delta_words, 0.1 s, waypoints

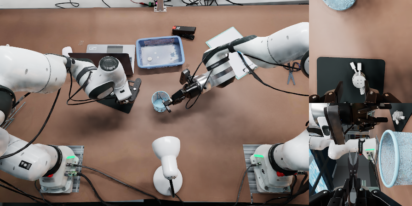R 43 872 294, -87 0 -49, 0 100 0, 17. L -178 969 369, 1 100 0, -31 1 -95, 42. Camera 1028, -2 95 32, 100 2 0

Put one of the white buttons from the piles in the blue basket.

R up 1 near 1 tipaway 0 close 1 L left 12 down 9 near 3 ccw 2 tipleft 1 close 1
